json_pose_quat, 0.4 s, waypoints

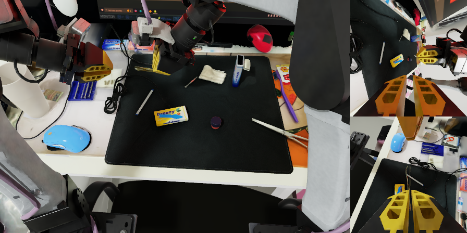R 331 91 152, -12 62 -78, 96 26 6, 4. L 302 198 174, 24 -83 -50, -4 -53 85, 12. Camera -81 3 544, 57 8 -81, 8 -100 -4
{"right": {"position": [0.331, 0.091, 0.152], "rotation": [0.248, -0.565, -0.755, -0.223], "gripper": 0.004}, "left": {"position": [0.302, 0.198, 0.174], "rotation": [0.485, 0.866, 0.042, 0.115], "gripper": 0.012}}

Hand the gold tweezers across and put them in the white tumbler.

{"right": {"position": [0.332, 0.095, 0.149], "rotation": [0.255, -0.564, -0.752, -0.228], "gripper": 0.000}, "left": {"position": [0.306, 0.188, 0.184], "rotation": [0.514, 0.847, 0.030, 0.134], "gripper": 0.011}}
